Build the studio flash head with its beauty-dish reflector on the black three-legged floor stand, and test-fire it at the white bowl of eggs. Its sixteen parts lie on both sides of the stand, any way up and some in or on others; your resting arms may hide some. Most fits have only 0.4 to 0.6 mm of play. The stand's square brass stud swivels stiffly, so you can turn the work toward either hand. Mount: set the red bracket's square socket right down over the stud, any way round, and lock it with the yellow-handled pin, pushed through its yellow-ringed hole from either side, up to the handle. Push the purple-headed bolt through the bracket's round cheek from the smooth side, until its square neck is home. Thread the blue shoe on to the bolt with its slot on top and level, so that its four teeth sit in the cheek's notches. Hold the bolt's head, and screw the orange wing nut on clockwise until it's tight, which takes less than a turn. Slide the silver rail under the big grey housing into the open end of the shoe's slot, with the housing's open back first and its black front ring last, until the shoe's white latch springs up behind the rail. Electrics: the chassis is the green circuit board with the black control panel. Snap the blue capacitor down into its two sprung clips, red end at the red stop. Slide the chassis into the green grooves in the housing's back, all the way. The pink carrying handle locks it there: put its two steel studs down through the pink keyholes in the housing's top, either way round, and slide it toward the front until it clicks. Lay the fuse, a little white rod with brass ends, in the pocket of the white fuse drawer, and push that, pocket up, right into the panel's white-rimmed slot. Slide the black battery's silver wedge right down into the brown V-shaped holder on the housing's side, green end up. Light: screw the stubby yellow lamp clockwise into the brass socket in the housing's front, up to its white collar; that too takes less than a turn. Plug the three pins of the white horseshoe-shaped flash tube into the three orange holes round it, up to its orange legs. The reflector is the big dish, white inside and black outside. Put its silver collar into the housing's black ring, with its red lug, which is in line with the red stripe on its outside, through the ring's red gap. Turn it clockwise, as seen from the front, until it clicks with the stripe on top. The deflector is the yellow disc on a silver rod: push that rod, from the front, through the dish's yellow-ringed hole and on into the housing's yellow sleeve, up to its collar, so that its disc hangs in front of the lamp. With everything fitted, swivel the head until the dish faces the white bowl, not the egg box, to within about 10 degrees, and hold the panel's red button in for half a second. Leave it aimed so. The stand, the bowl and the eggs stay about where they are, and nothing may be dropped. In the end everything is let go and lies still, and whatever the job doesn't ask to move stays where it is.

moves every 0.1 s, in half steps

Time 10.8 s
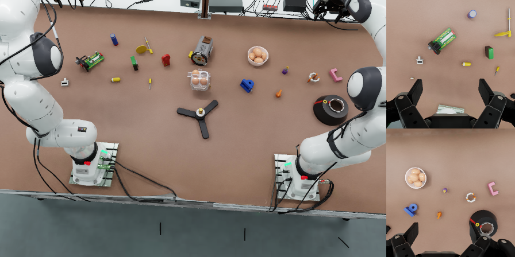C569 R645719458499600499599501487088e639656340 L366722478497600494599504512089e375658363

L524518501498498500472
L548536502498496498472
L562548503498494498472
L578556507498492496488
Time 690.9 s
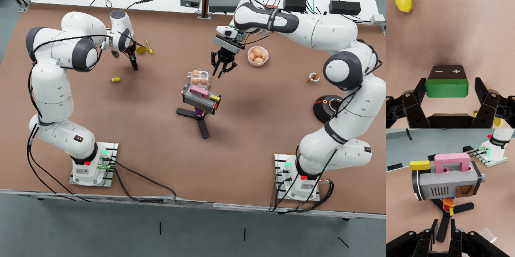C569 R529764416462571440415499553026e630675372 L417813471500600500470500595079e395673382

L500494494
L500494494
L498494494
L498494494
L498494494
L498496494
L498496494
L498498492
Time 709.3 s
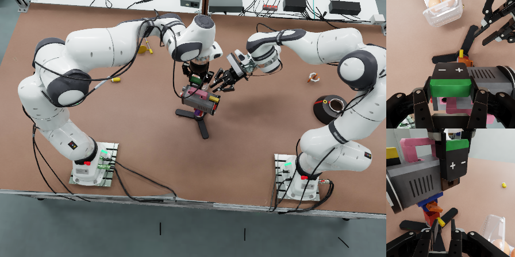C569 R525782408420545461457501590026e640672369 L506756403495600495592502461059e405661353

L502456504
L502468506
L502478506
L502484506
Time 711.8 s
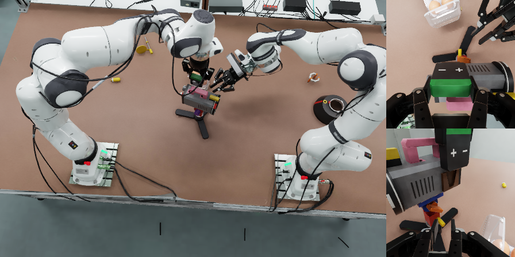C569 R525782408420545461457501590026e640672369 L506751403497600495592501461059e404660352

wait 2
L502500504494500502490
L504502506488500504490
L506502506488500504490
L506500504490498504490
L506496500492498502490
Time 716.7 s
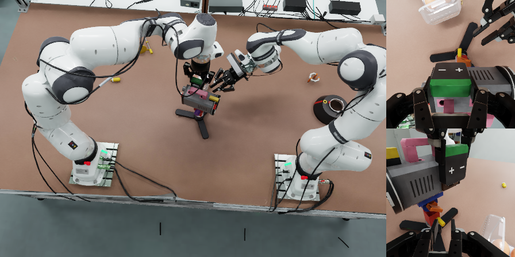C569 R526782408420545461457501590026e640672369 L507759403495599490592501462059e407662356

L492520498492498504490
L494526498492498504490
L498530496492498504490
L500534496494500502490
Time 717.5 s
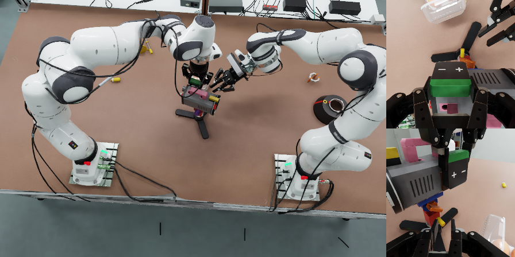C569 R526782408420545461457501590026e640672369 L505762403494599489593502463059e407662356

L506546496494500502490
L506544496494500502490
L506542496492500502490
L506540496492500504490
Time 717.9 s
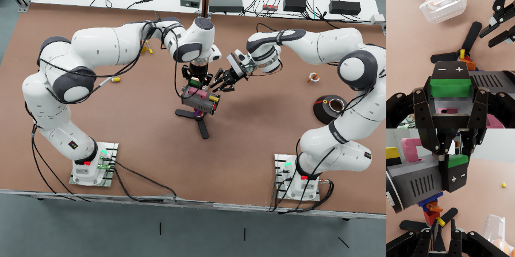C569 R526782408420545461457501590026e640672369 L505764403494599489593501463059e407663356

L504538496492500504490
L504536496492500504490
L504532498494500504490
L504532498494500504490
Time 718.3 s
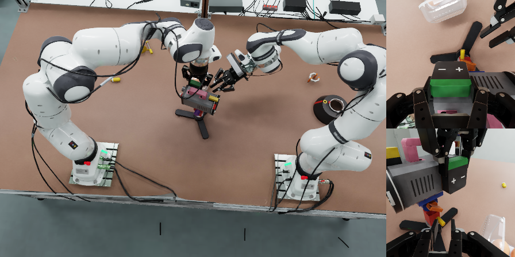C569 R526782408420545461457501590026e640672369 L505765403494599489593501463059e407663357

L504530498494500504490
L504530498494500504490
L504530498494500504490
L504530498494500504490
L504530498494500504490
L506526500494500502490
L506522504
L512526500494504502490
L516528495494508500490
L508530492492506502490
L502532488492502504490
L496530494492498506490
L492530500494496506490
L488530506494492506490
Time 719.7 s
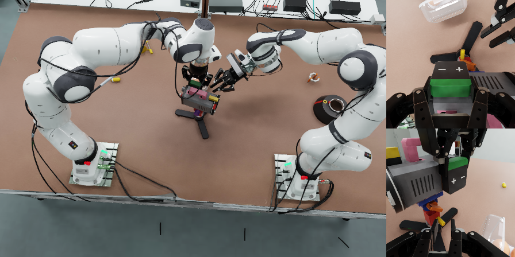C569 R526782408420545461457501590026e640672369 L505765403494599489593502464059e407663357

L490530506494494506490
L496528506496498504490
L504526508496502502490
L508526508496504502490
L508526506496504502490
L510526504494506500490
L510526504494506500490
L510526504494506502490
L510526504494504502490
L510526504494504502490
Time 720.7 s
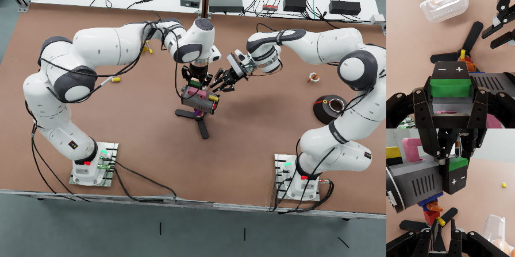C569 R526782408420545461457501590026e640672369 L505766403494599488593502464059e408663357

L508524504496504502490
L508520504496504500490
L508516502
L506516502
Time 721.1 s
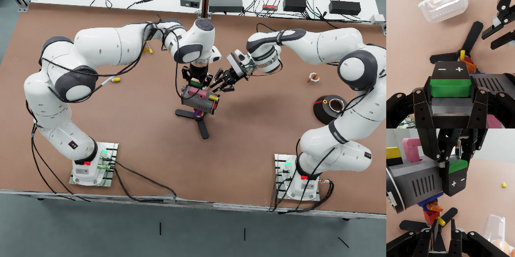C569 R526782408420545461457501590026e640672369 L505766403493599488593502464059e408663357

L506516502
L506516502
L504508502
L500502500500500500490
L500502500500500500514
L500502500500500500514
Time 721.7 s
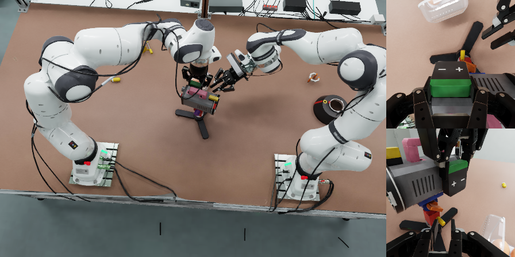C569 R526782408420545461457501590026e640672369 L505767403493599488593502464060e408663357

L500502500500500500513
L500502500500500500510
L504498502
L506496504
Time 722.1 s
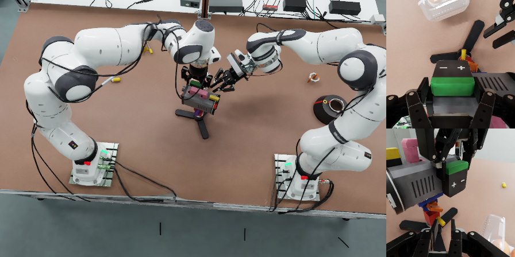C569 R526782408420545461457501590026e640672369 L505767403493599488593502464072e408663357

L506496504
L506496504
L504496504
L504496504
L504496504
L504496504
L502498504
L502482504
L502466506
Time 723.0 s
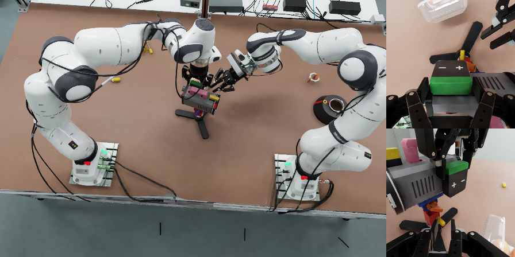C569 R526782408420545461457501590026e640672369 L506766403494599488593501464072e408663357

L502450508
L498438506
L490434506500488500474
L484432507500476498474
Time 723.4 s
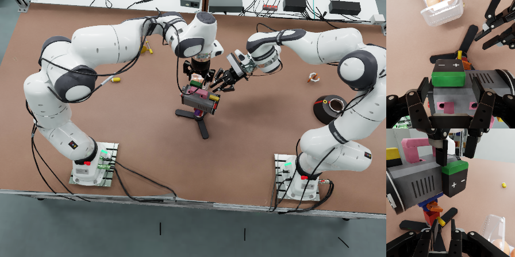C569 R526782408420545461457501590026e640672369 L507758405495599489594501465064e407663357

L462442510500460496475
L442452512498452492490
L415470517498448492500
L397486520498448492500
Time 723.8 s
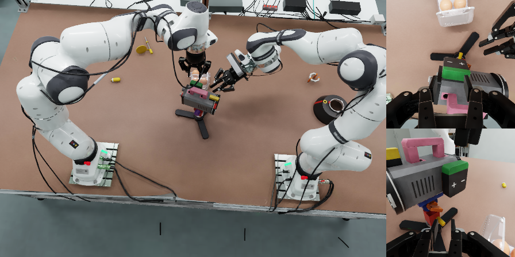C569 R526782408420545461457501590026e640672369 L502751409500599489599498486046e402660354

L405496516500458492500
L402506512500462492500
L402510510500462492500
L398514512500460490500
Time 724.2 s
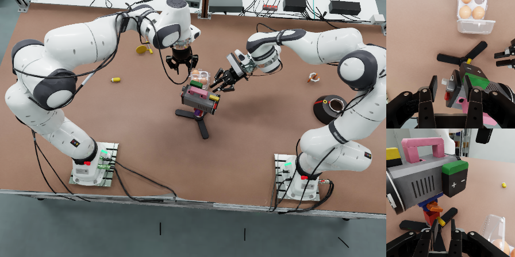C569 R526782408420545461457501590026e640672369 L490752413505599489600495504046e395656348

L420510505500470492500
L418512507500472492500
L416514507498472492500
L408518512498468490500
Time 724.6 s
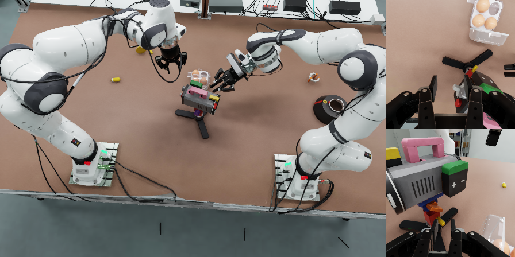C569 R526782408420545461457501590026e640672369 L479754417509599489598493516046e389654343

L422514509498474492500
L418514509498474492500
L416514507498474492500
L408518512498472490500
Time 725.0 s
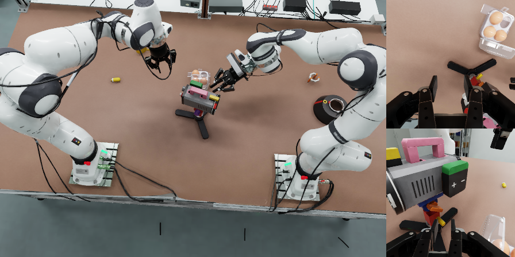C569 R526782408420545461457501590026e640672369 L468757420512599489595491528046e386653340

L424514507500478492500
L422518507500478492500
L420518507498478490500
L412522510498476488500
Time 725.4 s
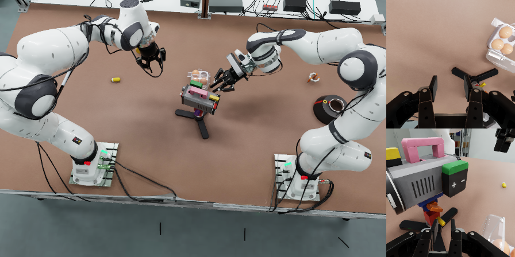C569 R526782408420545461457501590026e640672369 L457761423515598490591490539046e383653337

L428516507498480490500
L424518509498480490500
L424520509498480490500
L416524511498478490500
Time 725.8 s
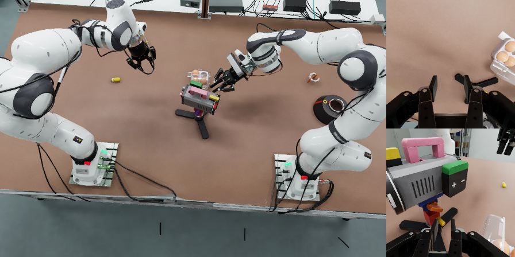C569 R526782408420545461457501590026e640672369 L446764427519598490587489549046e380652336

L430518507500482490500
L428520507500482490500
L428520507500480490500
L418526509498478490500
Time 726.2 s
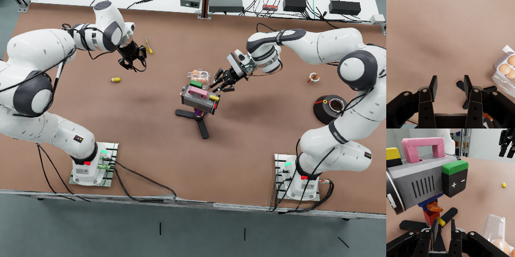C569 R526782408420545461457501590026e640672369 L435769430521597491581488557046e379652336

L434520505498482490500
L432522507498480490500
L430524509498480490500
L422530513498476488500
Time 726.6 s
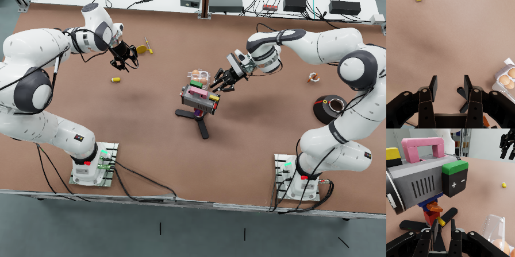C569 R526782408420545461457501590026e640672369 L424772433525596491575487565046e377652337

L438524511498482490500
L434530513498480490500
L435536515496480490500
L427544521494476490500
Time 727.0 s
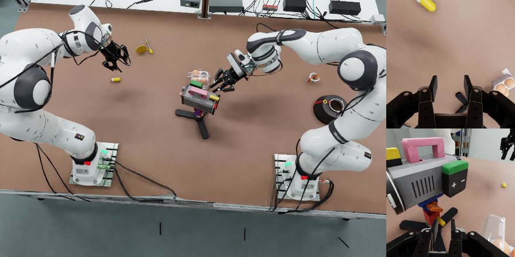C569 R526782408420545461457501590026e640672369 L414775435529595492568485572046e376652338

L441540518496482492500
L437546521494480492500
L437548523494478490500
L429554525494474490500
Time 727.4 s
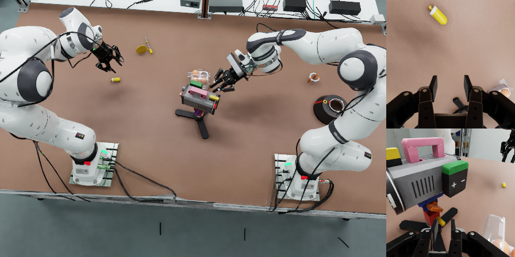C569 R526782408420545461457501590026e640672369 L404781437533594492559486579046e375653342

L441544522494480492500
L439548525494478492500
L439550529492474490500
L429556535492470490500
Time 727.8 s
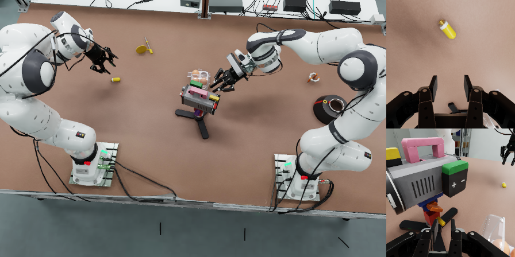C569 R526782408420545461457501590026e640672369 L395787439537593493549487586046e375654348

L443548528492478492500
L441554530490474492500
L443558530488470490500
L449556528490470488500
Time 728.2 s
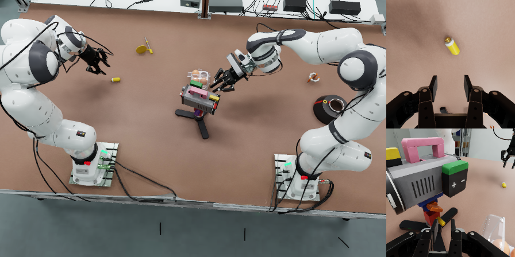C569 R526782408420545461457501590026e640672369 L386793443540591494536490593046e375656356

L451560526488468488500
L459558522486468489500
L473546517488476490500
L485542513488476488500
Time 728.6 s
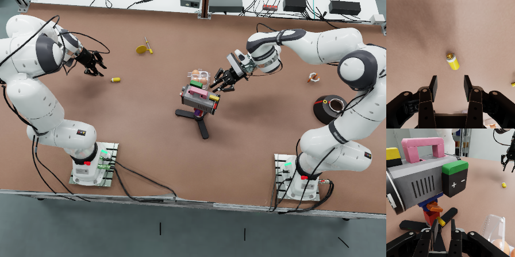C569 R526782408420545461457501590026e640672369 L381801445544589495523494597046e375659365

L494538512488476488500
L498528508490480490500
L500526506490482492500
L504522504490484492500
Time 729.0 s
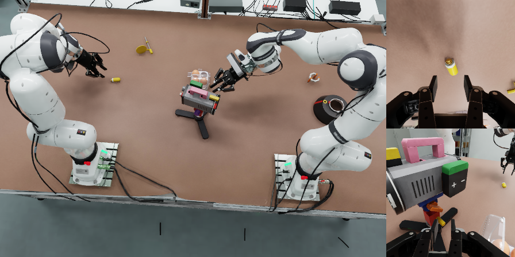C569 R526782408420545461457501590026e640672369 L380805446547588496515497599046e375661369

L506520504492486492500
L508520502494488494500
L508522502496492496500
L510522502496494496500
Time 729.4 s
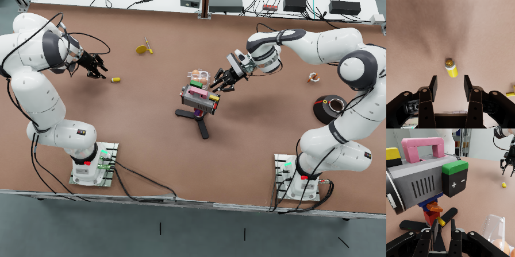C569 R526782408420545461457501590026e640672369 L381807446549587495511499599046e375662371

L510520504498494496500
L508516506498494498500
L504512506
L502510506
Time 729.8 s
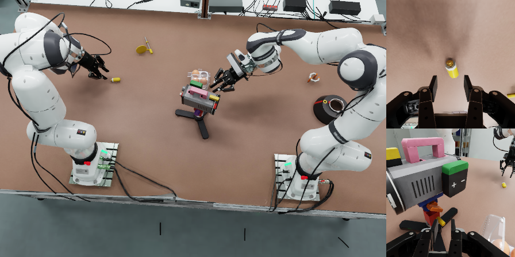C569 R526782408420545461457501590026e640672369 L382809446549587495511500599046e376663372

L500508506
L500508506
L500508504
L498508504
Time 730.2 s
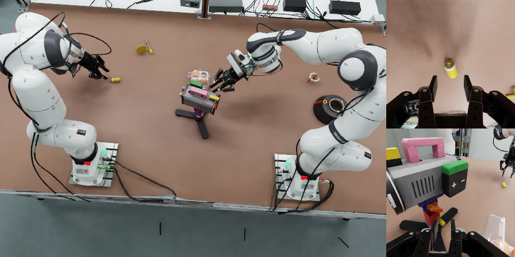C569 R526782408420545461457501590026e640672369 L383809446550587495509500600046e376663373

L498506502
hold
hold
hold
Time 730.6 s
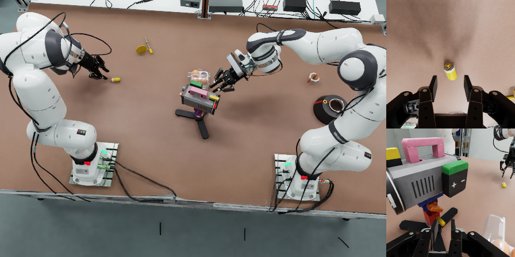C569 R526782408420545461457501590026e640672369 L382810446550587495509500600046e376664374

hold
L510512500
L518526497
L524538497
L524542493
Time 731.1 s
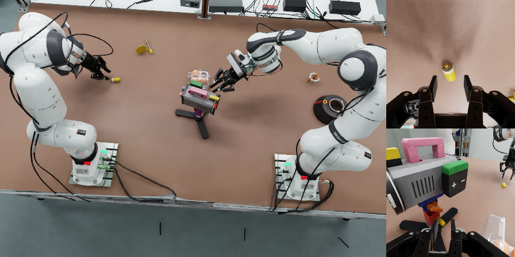C569 R526782408420545461457501590026e640672369 L385812447550586496507500600046e376665375

L520540493
L512528496
L510522498
L508516500
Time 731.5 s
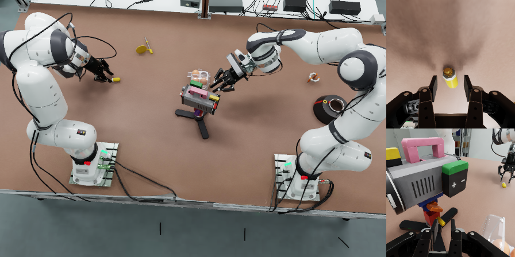C569 R526782408420545461457501590026e640672369 L387817446550587495507501600046e378667378

L510516500
L512518500
L512520500
L510518500
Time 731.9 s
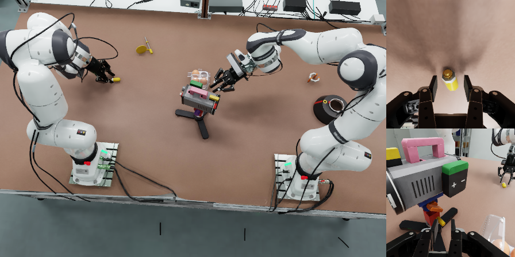C569 R526782408420545461457501590026e640672369 L388819446550587496507501600046e378668379

L506514500
L504508500
L502504500
hold
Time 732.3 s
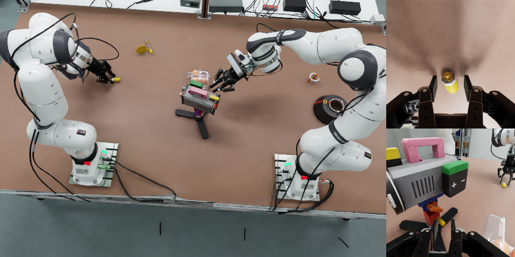C569 R526782408420545461457501590026e640672369 L389820446550587496508501600046e378668380

hold
L500502498502502500460
L500502498500500500460
L500502498500500500460
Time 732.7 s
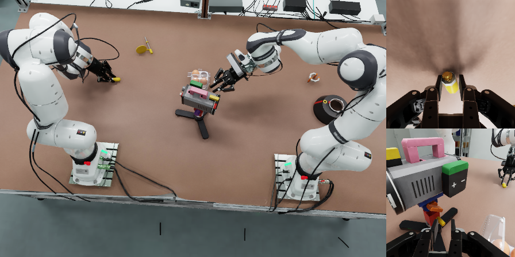C569 R526782408420545461457501590026e640672369 L389820446550587496509500600027e379668380

L498500498500500500470
L498500498500500500477
L498500498500500500477
L498500498500500500478
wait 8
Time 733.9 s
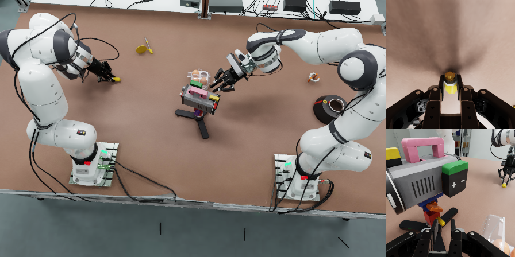C569 R526782408420545461457501590026e640672369 L389820446550587496509500600023e379668380

R502478512488512500520 L500478498
R505454522478524499520 L500456498
R513432531468534499519 L512416498502502498490
R523418533464538497507 L528378497506504498490
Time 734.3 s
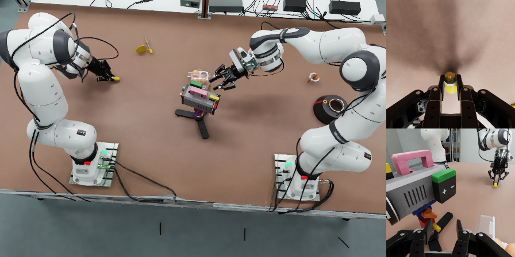C569 R525776413414539467468508594046e641670367 L388818447550587497509498600022e378667378

R531408531460538496500 L560350490508506496490
R533406529460538496500 L583338481510508496490
R527432513470526495500 L571374473506506498490
R527432513470524495500 L581386469504506498490
